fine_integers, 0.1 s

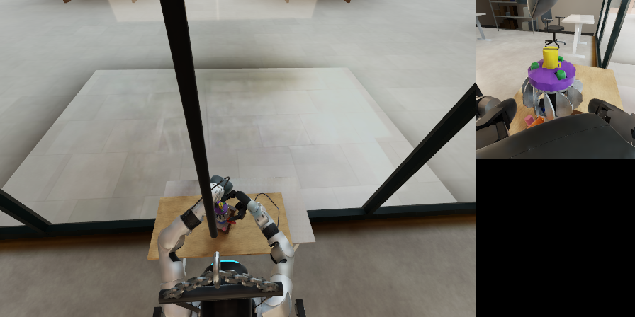R 380 2 207, -28 93 -25, 96 29 1, 88, tips -32 25 124, -34 126 124, -58 39 54. L 351 25 310, -20 16 -97, 74 -62 -26, 27, tips 14 62 126, 13 92 124, 46 35 50. Camera -75 -17 1056, 66 -4 -75, -5 -100 1
37977,172,20707,-11377,-15415,-8964,8788,-3155,2496,12393,-3395,12586,12351,-5773,3881,5351,35068,2515,31001,-26265,-12311,1643,2670,1366,6211,12580,1274,9190,12378,4638,3498,5035

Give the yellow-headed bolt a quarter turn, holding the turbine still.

37971,174,20701,-11376,-15416,-8964,9292,-3152,2510,12397,-3390,12563,12355,-5772,3881,5349,36151,2757,30519,-24727,-12924,-2449,3299,1366,6212,12580,1270,9178,12375,4638,3498,5034
